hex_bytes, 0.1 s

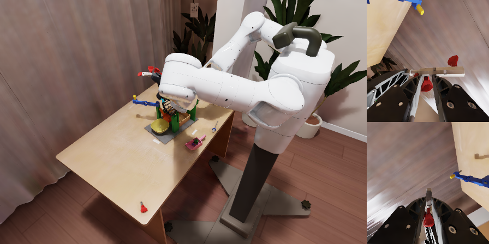R -115 578 951, -99 6 12, -3 80 -60, 10. L -135 543 912, -55 3 84, -67 -61 -42, 22. Camera 856, 0 69 72, 100 0 0

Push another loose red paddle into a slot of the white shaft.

800800800800800800FFF800800800800800800B6B
